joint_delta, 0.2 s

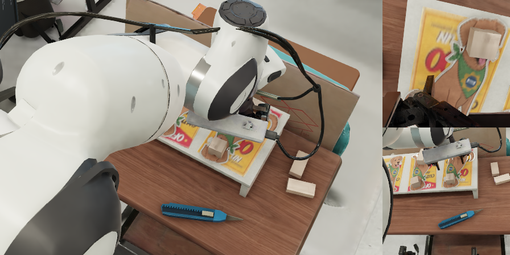R joints -9 25 6 -112 -4 139 -18, 627 -31 133, 3 0 -100, -28 96 0, 86. Camera 173 -236 962, 43 28 -86, 55 -83 0

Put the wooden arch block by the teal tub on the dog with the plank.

R476510490528502470460501
